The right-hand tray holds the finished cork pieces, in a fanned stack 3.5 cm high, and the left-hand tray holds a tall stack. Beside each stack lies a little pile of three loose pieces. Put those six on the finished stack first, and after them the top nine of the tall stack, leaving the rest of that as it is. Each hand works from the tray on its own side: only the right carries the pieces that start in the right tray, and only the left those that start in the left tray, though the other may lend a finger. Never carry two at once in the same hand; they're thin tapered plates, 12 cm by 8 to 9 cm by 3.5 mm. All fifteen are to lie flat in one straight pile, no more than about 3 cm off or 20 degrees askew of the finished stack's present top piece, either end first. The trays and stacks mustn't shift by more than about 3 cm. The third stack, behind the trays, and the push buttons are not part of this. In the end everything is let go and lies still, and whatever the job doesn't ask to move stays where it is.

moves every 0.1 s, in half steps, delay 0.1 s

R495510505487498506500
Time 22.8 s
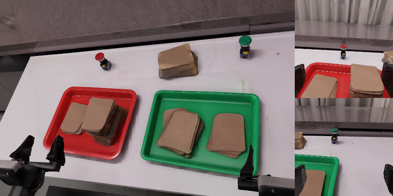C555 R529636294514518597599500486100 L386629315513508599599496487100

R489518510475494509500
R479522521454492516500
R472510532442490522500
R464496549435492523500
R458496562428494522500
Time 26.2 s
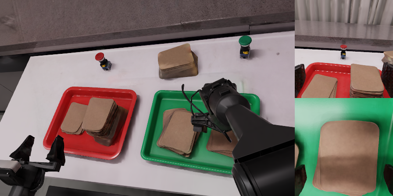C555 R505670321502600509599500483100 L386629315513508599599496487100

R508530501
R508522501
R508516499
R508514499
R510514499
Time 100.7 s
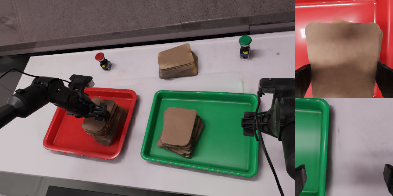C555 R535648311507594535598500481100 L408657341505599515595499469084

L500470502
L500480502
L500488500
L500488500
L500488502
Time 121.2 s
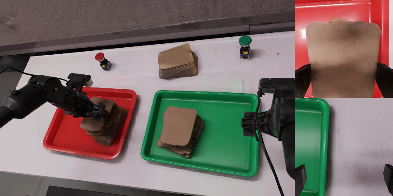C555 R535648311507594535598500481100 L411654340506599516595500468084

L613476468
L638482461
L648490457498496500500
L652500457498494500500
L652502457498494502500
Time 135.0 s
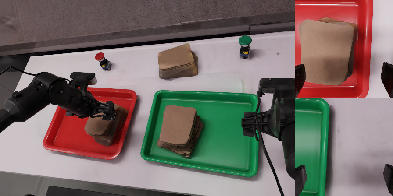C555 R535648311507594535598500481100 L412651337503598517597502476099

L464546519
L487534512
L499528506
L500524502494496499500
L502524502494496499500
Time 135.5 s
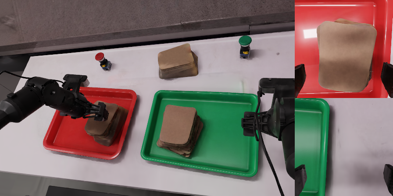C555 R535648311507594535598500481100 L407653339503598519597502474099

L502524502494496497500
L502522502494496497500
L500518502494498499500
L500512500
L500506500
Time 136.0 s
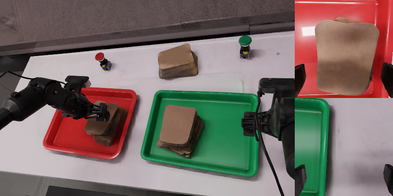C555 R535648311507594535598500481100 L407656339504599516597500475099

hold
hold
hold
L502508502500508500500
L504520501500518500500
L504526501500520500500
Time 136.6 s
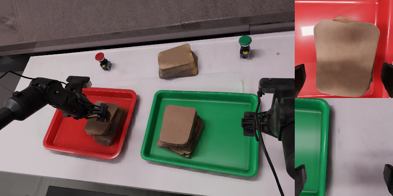C555 R535648311507594535598500481100 L408657340505599516596500472099

L502526502500520500500
L502520500500512500500
L500514500
L500508500
L500506498
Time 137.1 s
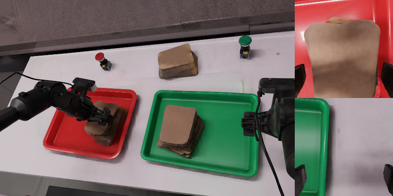C555 R535648311507594535598500481100 L408661340506599515593500464099

L500504498
L500504498
hold
hold
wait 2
L500500498500498500478
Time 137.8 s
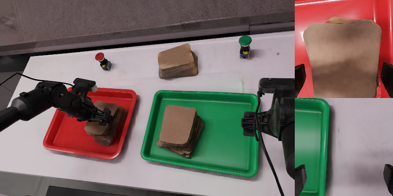C555 R535648311507594535598500481100 L408662340506599515593500463099

L500500498500500500478
L500500500500500500488
L502498500500500500494
L502498500500500500494
L500498500500500500494
L500488500500500500504
L502476500
L500466500
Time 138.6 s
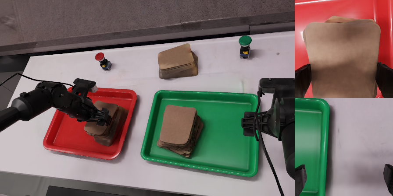C555 R535648311507594535598500481100 L408662340506599515593500463084

L500460502
L500468502
L500480500
L500486500
L500488502
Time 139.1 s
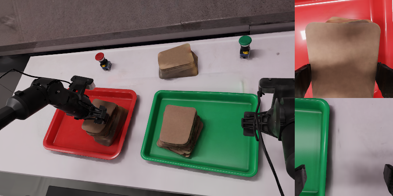C555 R535648311507594535598500481100 L408658340506599514593500463084

L500488502
L500488502
L500492502
L500496502
hold
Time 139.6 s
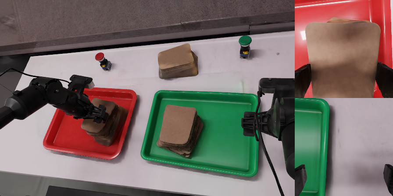C555 R535648311507594535598500481100 L408657340506599515593500464084

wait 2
L518486496
L537472491500498500500
L578462479
L611462469500498500500
L638470459500496500500
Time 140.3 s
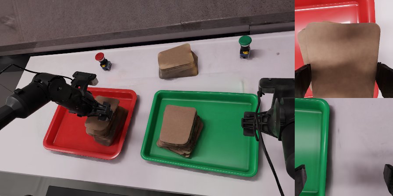C555 R535648311507594535598500481100 L419651338507599516594499465084

L647478455500494502500
L651492455498494502500
L651498455498492502500
L646506458498494502500
L640510459500494502500
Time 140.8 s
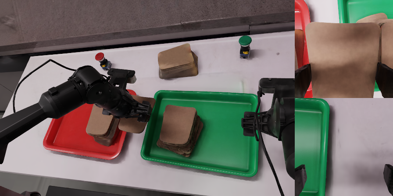C555 R535648311507594535598500481100 L449647330507599516595498468084

L618518466
L599524470
L566530481503498504500
L539532489
L516522496
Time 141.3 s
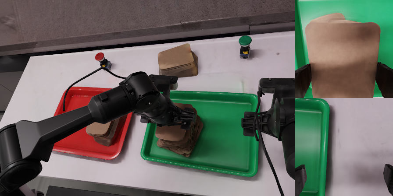C555 R535648311507594535598500481100 L472655323505599515596499471084

L506512499
L502502502
hold
L500498500504502499517
L498498500504502499517
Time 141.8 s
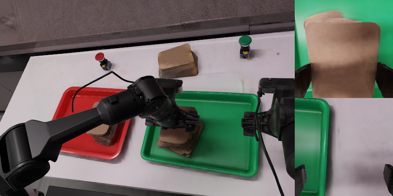C555 R535648311507594535598500481100 L473657323504599515596500472090

L498498500504502501510
L498496500
L500494500
L500494500
L500496500
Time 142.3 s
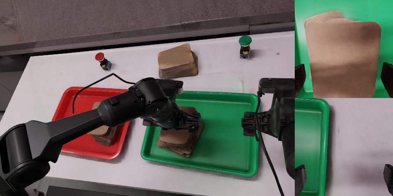C555 R535648311507594535598500481100 L473657323504599516596501472099

L500496500
L500496500
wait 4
L486480502
L473462506500502500500
L426454516
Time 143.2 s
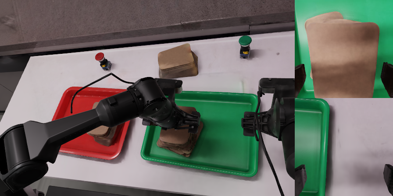C555 R535648311507594535598500481100 L472654323505598517596500471099

L384458526498504502500
L350476537496504503500
L336492541496504501500
L336510541496506499500
L340520542498506498500
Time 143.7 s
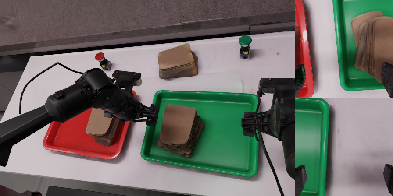C555 R535648311507594535598500481100 L441647330504598517595502468099

L350530541498506498500
L360538539498506498500
L386544534498506498500
L407548531498506498500
L441548524
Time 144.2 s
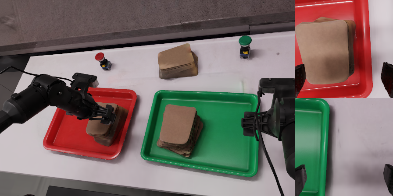C555 R535648311507594535598500481100 L412651336504598517593502464099

L466546519
L487536512495500497500
L499528508495498497500
L503524506494496497500
L503524504494496497500
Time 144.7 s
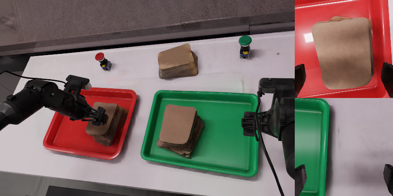C555 R535648311507594535598500481100 L407654338505598518593502462099

L503524504494496497500
L505524503494496497500
L505520503494498497500
L502512502
L500504502
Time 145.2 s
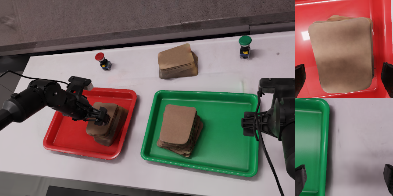C555 R535648311507594535598500481100 L407657339506599515593500464099

hold
hold
hold
L503508504500490500500
L505518507500480500500
L505524509502476500500
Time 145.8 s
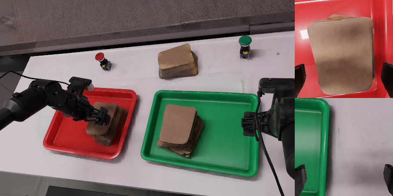C555 R535648311507594535598500481100 L408658339506599515595499469099

L503524508502480502500
L500520502500488502500
L500516498
L499510496
L499508496
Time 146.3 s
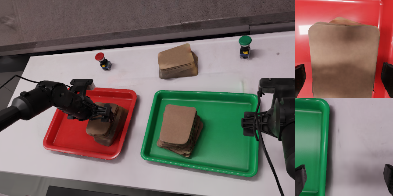C555 R535648311507594535598500481100 L408662341505599516598498479099

L499506496
L499506494
L499504494
L499504494
L499502494
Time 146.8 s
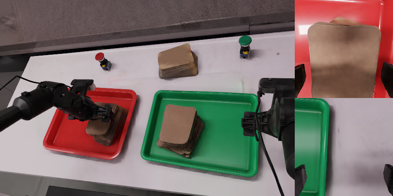C555 R535648311507594535598500481100 L408662341505599516598498479099

L499502494
L499502496
hold
hold
hold
hold
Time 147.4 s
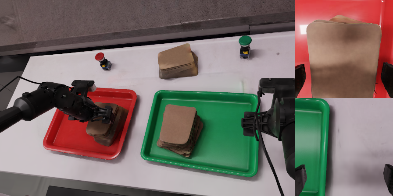C555 R535648311507594535598500481100 L408663340504599515598499478099

L500500500500500500478
L500500500500500500478
L500500500500500500489
L500500500500500500494
L500500500500500500494
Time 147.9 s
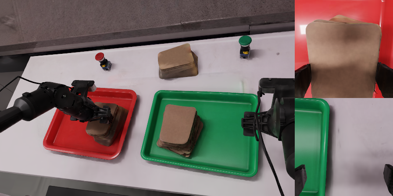C555 R535648311507594535598500481100 L408663340504599515598499478084

L500500500500500500493
L500488500500500500504
L500476500
L500466500
L500460502
L500468502
L500480502
L498488502
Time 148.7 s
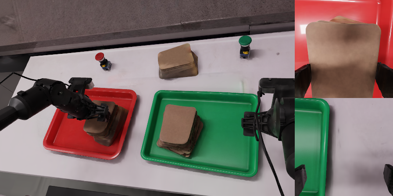C555 R535648311507594535598500481100 L408659340504599515598499478084

L498490502
L500490502
L500490502
L498492502
L498494502
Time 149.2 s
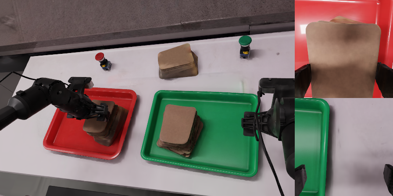C555 R535648311507594535598500481100 L408658340504599515598499478084

hold
hold
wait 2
L518484496
L537466491
L578458477500502500500
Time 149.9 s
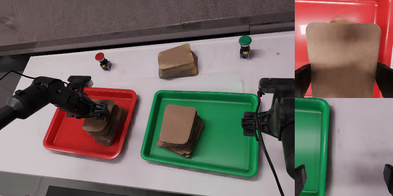C555 R535648311507594535598500481100 L410655340504599516597499477084

L608456467
L636464459500502500500
L648474457
L653488455498500500500
L653496453
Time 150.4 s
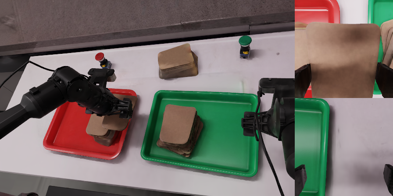C555 R535648311507594535598500481100 L439647333506598517597499474084

L647504455496500501500
L641508456
L618518464
L599524468
L564530479500500502500
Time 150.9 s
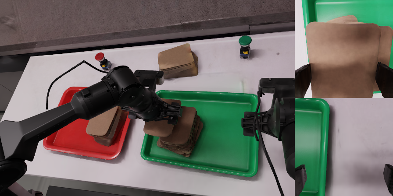C555 R535648311507594535598500481100 L466649326506599515596498473084

L541532486
L518524496
L508514499
L506504501
hold
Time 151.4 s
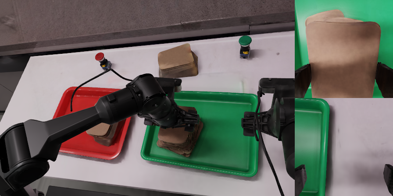C555 R535648311507594535598500481100 L473656323504599514596500473084

L500498500504500499517
L500498498504500499517
L500498498504500499510
hold
L500496500
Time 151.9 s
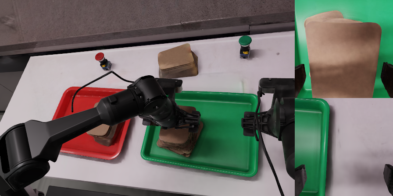C555 R535648311507594535598500481100 L473656323504599515596500473099

L498494500
L500494500
L500494500
L500496500
hold
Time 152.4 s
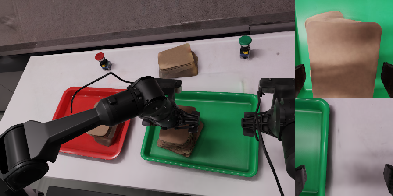C555 R535648311507594535598500481100 L473656323504599516596500473099

hold
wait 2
L486480504
L473462506
L426454518498498500500
L384458526
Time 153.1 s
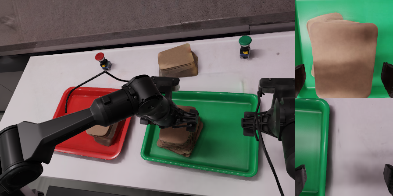C555 R535648311507594535598500481100 L470651324507598518596498472099

L347478535497496505500
L333494537497496505500
L334512539498496502500
L336522541
L348534539498498500500
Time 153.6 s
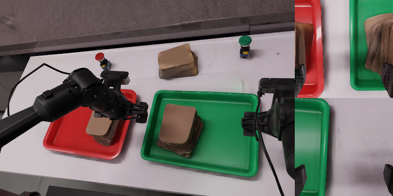C555 R535648311507594535598500481100 L434647331503598518597501475099

L358540538
L385548532496498499500
L407552529
L442552522
L466550517
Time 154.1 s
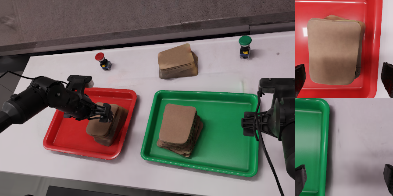C555 R535648311507594535598500481100 L411652337503598518597502476099

L487538510
L499530504494498499500
L502526502492496499500
L502524502492496499500
L502524502492496499500
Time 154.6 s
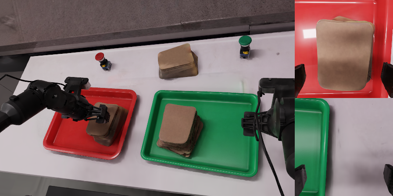C555 R535648311507594535598500481100 L408655338504598519597501475099

L502522502492496499500
L502516502496496499500
L503508504
L503502504
hold
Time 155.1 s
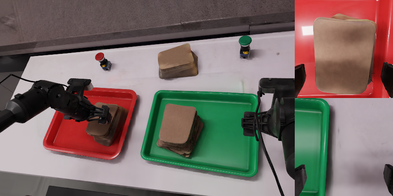C555 R535648311507594535598500481100 L408658338503599516597501476099

hold
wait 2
L501510504500504500500
L501520506500508500500
L501524506500510500500
L501526504500510500500
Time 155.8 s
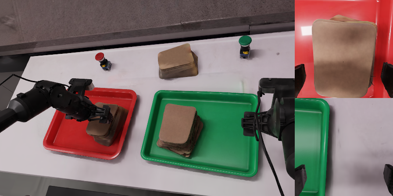C555 R535648311507594535598500481100 L408660340504599517597500475099

L498522498498508500500
L497518496
L497512494
L497510494
L497508494
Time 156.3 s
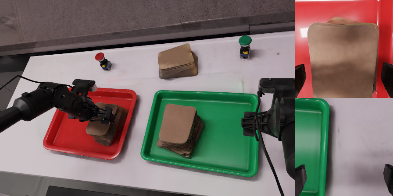C555 R535648311507594535598500481100 L408662340505599516596500472099

L499508494
L499506492
L499506492
L499506492
L499504494
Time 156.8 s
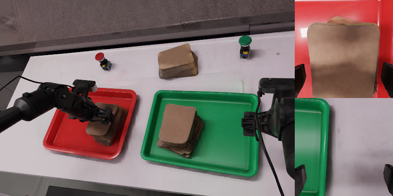C555 R535648311507594535598500481100 L408663340505599516596500472099

L499502494
hold
hold
hold
hold
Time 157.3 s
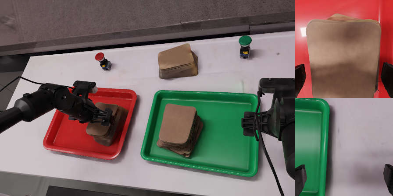C555 R535648311507594535598500481100 L408664340505599515596500472099

hold
L500500500500500500478
L500500500500500500478
L500498500502500500489
L500500500500500500493
L500500500500498500493
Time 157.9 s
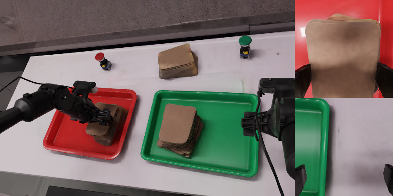C555 R535648311507594535598500481100 L408664340505599515596500472084

L500498500500498500494
L500486500500500500504
L498476500
L500468500
L500462502
L501472504
L501484504
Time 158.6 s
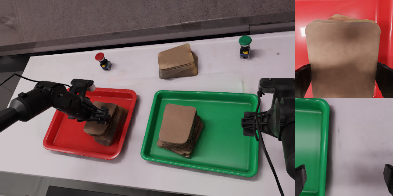C555 R535648311507594535598500481100 L408659339505599515596500472084

L500492502
L500492502
L500492502
L500494502
L501494504
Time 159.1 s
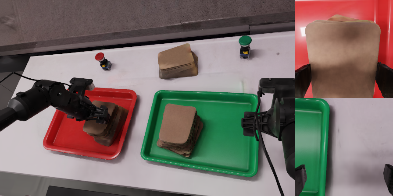C555 R535648311507594535598500481100 L408659339505599515596500472084

L500496502
hold
hold
hold
L516482496
L531462492
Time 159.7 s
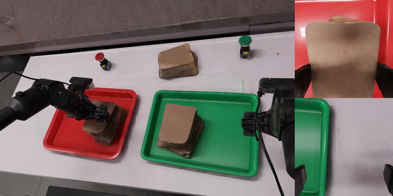C555 R535648311507594535598500481100 L408658340505599515596500472084

L572452482
L607450471
L634458461
L646468458
L651484455
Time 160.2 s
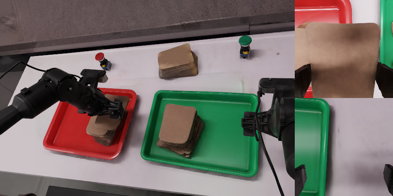C555 R535648311507594535598500481100 L431647334507598516596498471084

L651492455
L648502457498498502500
L642508460
L618518466
L599524470502498502490
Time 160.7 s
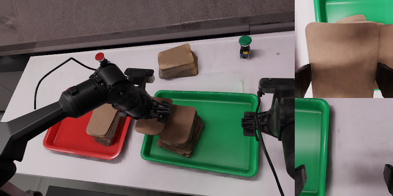C555 R535648311507594535598500481100 L464648326507599515596498471084

L564530481503498504504
L541532488
L516522498
L506512501
L503502504
